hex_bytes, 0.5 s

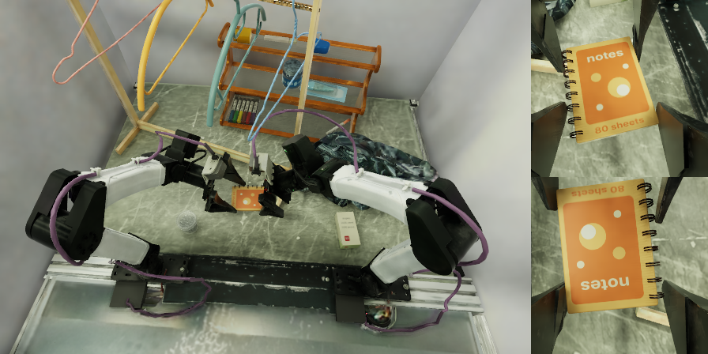R 5 731 379, -79 61 5, 9 3 100, 86. L -67 714 377, 94 26 -21, -22 -1 -98, 85. Camera 841, 1 85 52, 100 -1 0

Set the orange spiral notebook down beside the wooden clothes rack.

8097E68268338097DA0137F980E8007F97FE7EC440
